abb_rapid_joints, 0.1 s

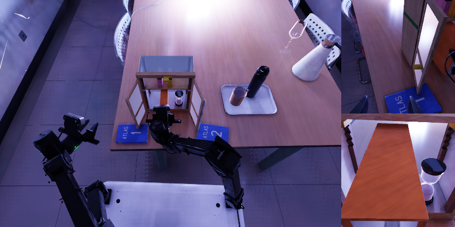R joints 55 112 66 27 54 14, 399 25 147, 98 0 -22, 0 -100 1, 36. L joints 36 41 56 -46 50 26, 240 307 293, 89 -30 -35, -32 -95 -1, 38. Camera -100 -38 962, 51 3 -86, 3 -100 -2
T_ROB_R: MoveAbsJ [55.2,111.6,66.1,26.9,54.4,14.3], vmax, fine, tool0;
T_ROB_R: g_MoveTo 36.0;
T_ROB_L: MoveAbsJ [36.3,40.6,56.0,-46.0,50.2,26.0], vmax, fine, tool0;
T_ROB_L: g_MoveTo 38.5;

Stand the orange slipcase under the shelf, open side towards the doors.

T_ROB_R: MoveAbsJ [54.2,111.5,67.8,23.2,52.5,16.0], vmax, fine, tool0;
T_ROB_R: g_MoveTo 0.0;
T_ROB_L: g_MoveTo 39.4;
